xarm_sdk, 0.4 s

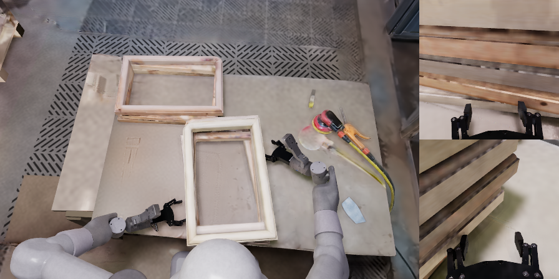R 605 -205 51, 58 66 -48, 75 -66 0, 70. L 312 156 48, 35 -88 -31, -93 -37 0, 70. Camera 64 34 1314, 41 2 -91, 5 -100 0
right.set_servo_cartesian([605.5, -205.3, 50.7, 179.5, -61.4, 49.1])
right.set_gripper_position(841)
left.set_servo_cartesian([311.7, 155.7, 48.2, 179.4, -72.1, -67.5])
left.set_gripper_position(842)

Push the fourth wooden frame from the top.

right.set_servo_cartesian([604.9, -192.1, 52.3, 179.9, -62.0, 49.4])
right.set_gripper_position(850)
left.set_servo_cartesian([308.5, 149.4, 50.0, 179.5, -72.4, -67.8])
left.set_gripper_position(850)
